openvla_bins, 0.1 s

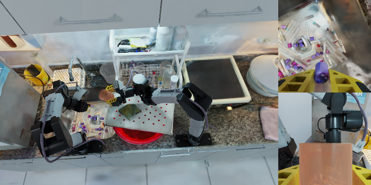R -159 20 829, -97 21 -9, -23 -89 39, 50. L -313 84 960, 40 26 88, 85 25 -46, 14. Camera 967, -2 -48 -88

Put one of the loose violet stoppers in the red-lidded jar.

128 128 128 128 128 128 80 137 121 107 130 131 131 21
